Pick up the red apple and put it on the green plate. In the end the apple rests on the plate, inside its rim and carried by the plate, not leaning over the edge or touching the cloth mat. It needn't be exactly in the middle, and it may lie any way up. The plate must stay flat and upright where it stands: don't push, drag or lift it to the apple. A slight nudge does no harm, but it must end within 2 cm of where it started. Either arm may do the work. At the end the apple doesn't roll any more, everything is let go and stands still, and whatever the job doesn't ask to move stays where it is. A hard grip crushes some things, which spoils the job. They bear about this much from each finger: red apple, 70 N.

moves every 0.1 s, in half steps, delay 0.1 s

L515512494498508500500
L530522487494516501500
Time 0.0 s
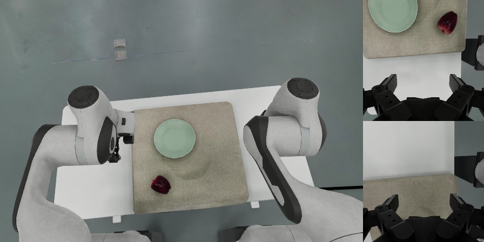C566 R570715322499600497504497400085e574628206 L446714317501600499502499400085e449628200

L562548471490526503500
L592574457486534502500
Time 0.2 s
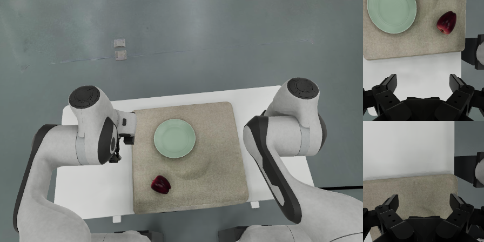C566 R570715322499600497504497400085e574628206 L448714317501600499499499400085e449628200

L613600445481542504500
L624614440479546504500
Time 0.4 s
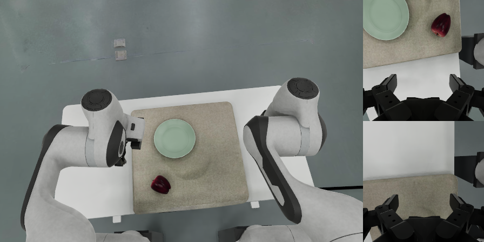C566 R570715322499600497504497400085e574628206 L454719314499600496491496401085e448628200

L618626440477548503500
L612634441478550501500
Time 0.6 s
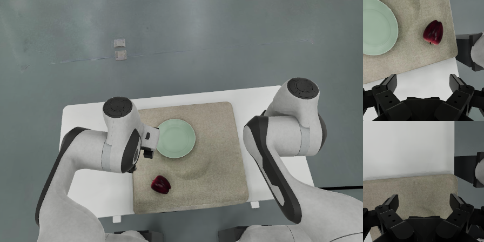C566 R570715322499600497504497400085e574628206 L462726309497600492480491403085e447627202

L589632448478548501500
L570628452478544501500
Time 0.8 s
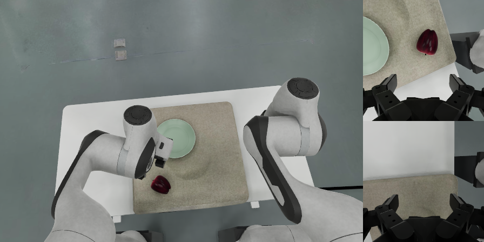C566 R570715322499600497504497400085e574628206 L470735305494599488468487406085e446625206

L545606463480538502500
L527586473482532502500
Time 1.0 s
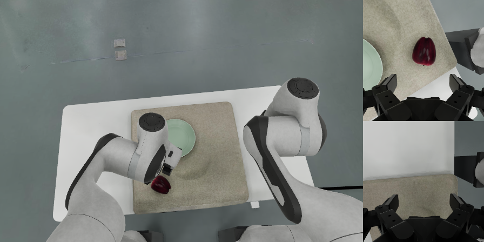C566 R570715322499600497504497400085e574628206 L475743302492598484458482411085e447623213

L516556484486522500500
L509532491492512499500
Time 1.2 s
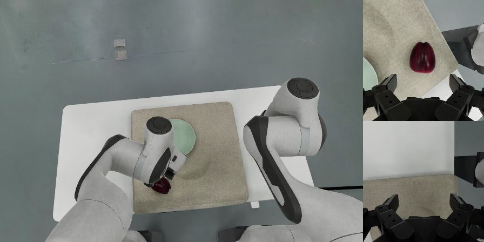C566 R570715322499600497504497400085e574628206 L476749300490598481451478415085e448622219

L507516495496508500500
L508506499
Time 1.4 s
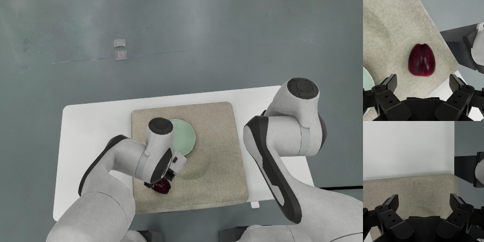C566 R570715322499600497504497400085e574628206 L476752299490597479449476417085e449621222

L506504499
L506504499
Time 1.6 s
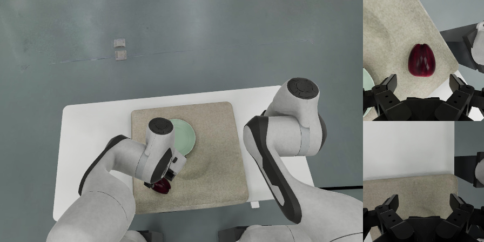C566 R570715322499600497504497400085e574628206 L477752299490597479449476418085e449621222

L506504499
L506504499
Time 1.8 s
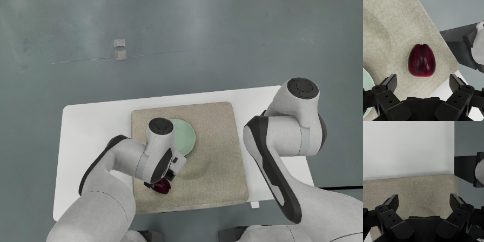C566 R570715322499600497504497400085e574628206 L477752299490597479448477418085e449621222

L504504498
L502504500
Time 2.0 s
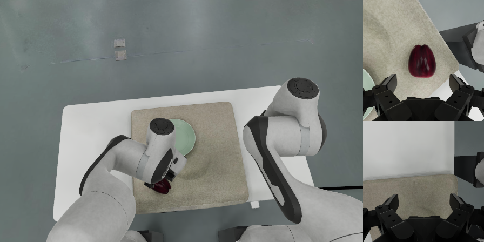C566 R570715322499600497504497400085e574628206 L477752299489597479447477418085e449621222

hold
hold
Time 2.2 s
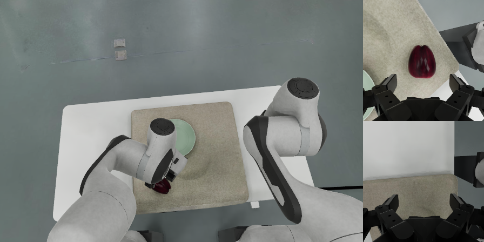C566 R570715322499600497504497400085e574628206 L477752299489597479447476419085e449621222

hold
hold
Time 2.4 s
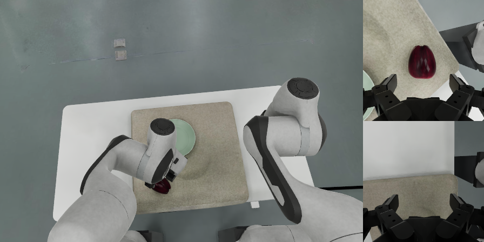C566 R570715322499600497504497400085e574628206 L477752299489597479447476419085e449621223

hold
hold
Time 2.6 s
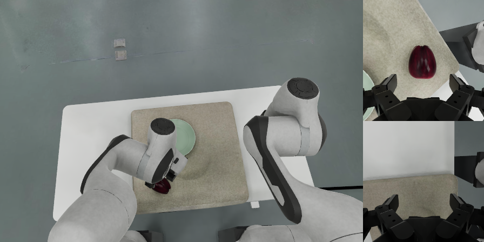C566 R570715322499600497504497400085e574628206 L478752299489597478447476419085e449621223

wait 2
L498518496
L497538492
L494566483
L491588475
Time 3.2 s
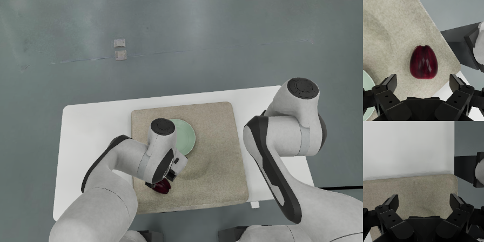C566 R570715322499600497504497400085e574628206 L478754300490597479447477419085e449621225

L489588473
L489578475
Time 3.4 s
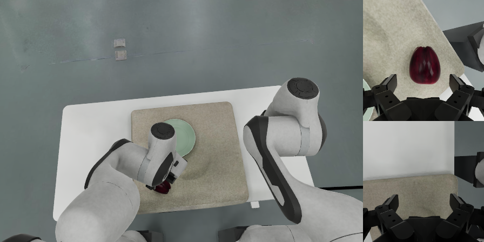C566 R570715322499600497504497400085e574628206 L477760298490597479446477419085e451620229

L490558481
L492544487
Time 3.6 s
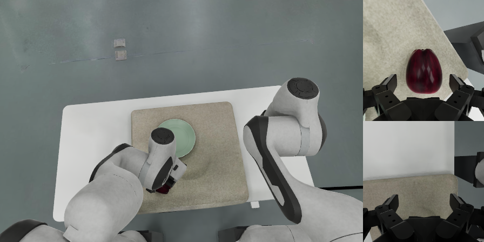C566 R570715322499600497504497400085e574628206 L477766297490597478446476419085e452620234

L491526493
L491514495
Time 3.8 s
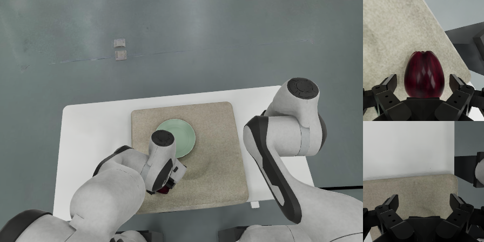C566 R570715322499600497504497400085e574628206 L477769296490597478446476419085e453620237

L490504497
L490500497
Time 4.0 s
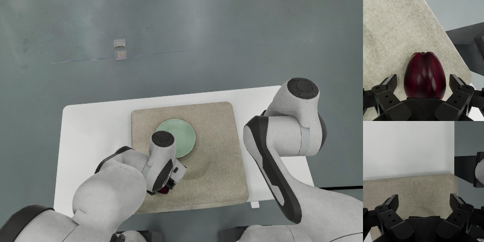C566 R570715322499600497504497400085e574628206 L477770296490597477446476419085e454620239

L490500497
L490500497
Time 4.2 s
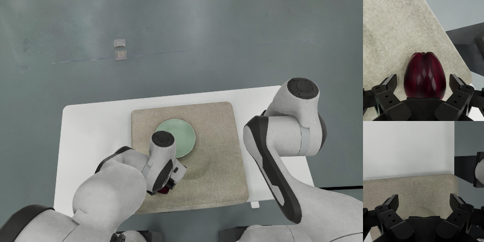C566 R570715322499600497504497400085e574628206 L477770296490597477446476419085e454620239

L490500497502500502460
L492498499502500502460
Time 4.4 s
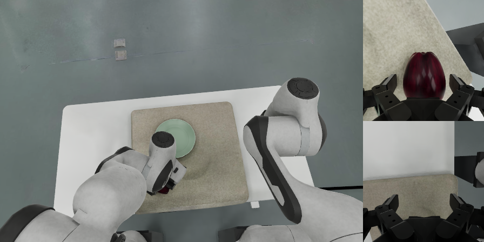C566 R570715322499600497504497400085e574628206 L477771295490597478447476419084e454620239

L494496499502500500460
L498496500502500500460
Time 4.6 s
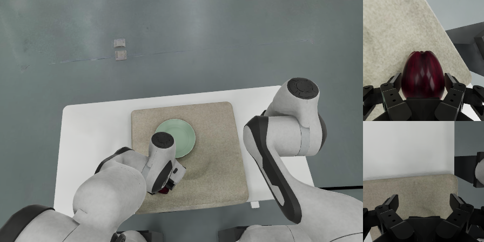C566 R570715322499600497504497400085e574628206 L476771295489597478447475419066e454620239

L498496500500500500460
L498496500500500500460
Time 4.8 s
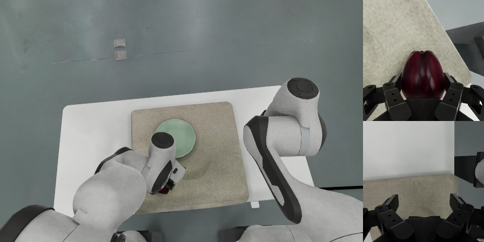C566 R570715322499600497504497400085e574628206 L476771295489597478447476419064e454620239

L498496500500500500460
L498496500
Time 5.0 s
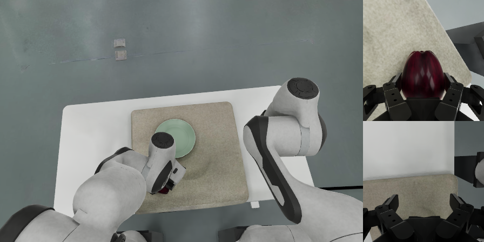C566 R570715322499600497504497400085e574628206 L476771295489597478447476419064e454620239

L498496500
L498496500
hold
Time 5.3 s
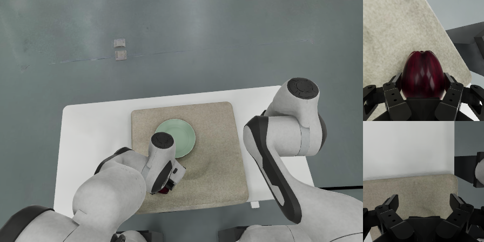C566 R570715322499600497504497400085e574628206 L476771295489597478447476419064e454620239

hold
hold
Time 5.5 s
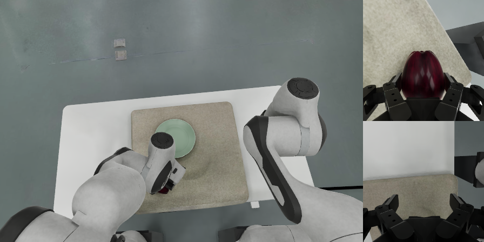C566 R570715322499600497504497400085e574628206 L476771295489597478447476418064e454620238

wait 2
L502480502
L502462504
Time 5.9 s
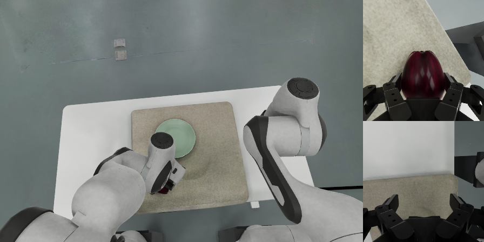C566 R570715322499600497504497400085e574628206 L476770295489597478448476418064e453620238

L509428529
L516400554
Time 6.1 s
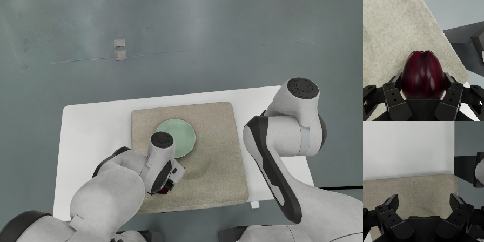C566 R570715322499600497504497400085e574628206 L475768295488597477448474419064e453620235

L527396598
L533404629
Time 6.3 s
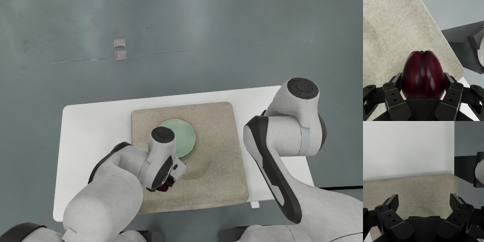C566 R570715322499600497504497400085e574628206 L476761298488597477448475418064e452620231

L538434652
L543464664
